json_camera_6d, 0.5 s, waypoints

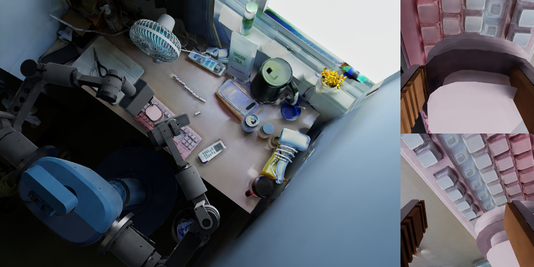R -131 -49 1330, -16 -10 98, -93 35 -12, 41. L -227 -105 1354, 24 33 91, 62 -78 12, 43. Camera 1421, -1 -16 -99
{"right": {"position": [-0.131, -0.049, 1.330], "rotation": [0.328, 0.933, 0.149, -0.931, 0.346, -0.117], "gripper": 0.041}, "left": {"position": [-0.227, -0.105, 1.354], "rotation": [-0.748, -0.534, 0.394, 0.618, -0.777, 0.120], "gripper": 0.043}}

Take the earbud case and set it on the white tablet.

{"right": {"position": [-0.090, -0.065, 1.349], "rotation": [-0.643, 0.765, 0.010, -0.744, -0.623, -0.242], "gripper": 0.040}, "left": {"position": [-0.319, -0.207, 1.384], "rotation": [-0.714, -0.585, 0.384, 0.668, -0.734, 0.123], "gripper": 0.000}}
